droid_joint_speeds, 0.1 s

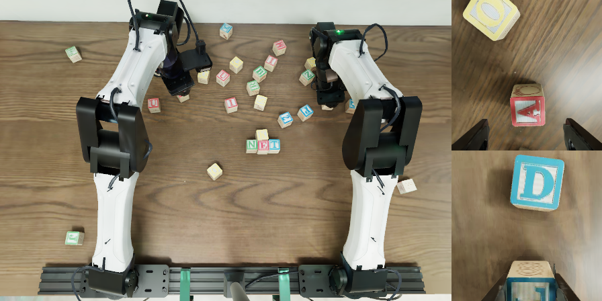R joints 3 142 120 -71 20 98, 471 -281 37, -3 -36 -93, -100 6 1, 29. L joints -11 143 131 -71 6 53, 500 143 66, 9 -12 -99, -90 -44 -3, 53. Camera 62 34 787, 32 -2 -95, 0 -100 2

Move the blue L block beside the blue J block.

[0.00, 0.04, 0.03, -0.03, 0.03, 0.02, 0.81, 0.00, 0.00, 0.00, 0.00, 0.00, 0.00, 0.46]
